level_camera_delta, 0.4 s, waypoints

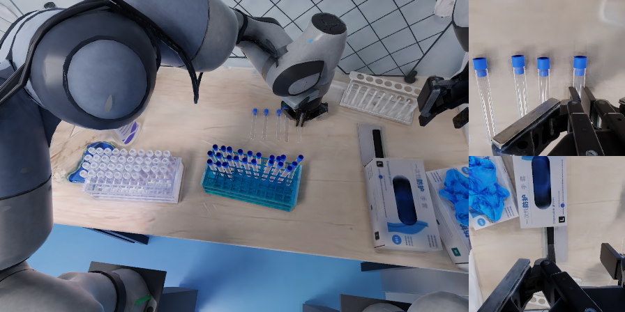R 342 420 261, 0 100 0, -99 0 11, 54. L 160 701 444, 0 100 0, 99 0 -12, 10. Camera 718, -5 90 43, 100 6 0

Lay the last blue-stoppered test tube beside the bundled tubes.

R499500500500500500500 L500504500499498501515
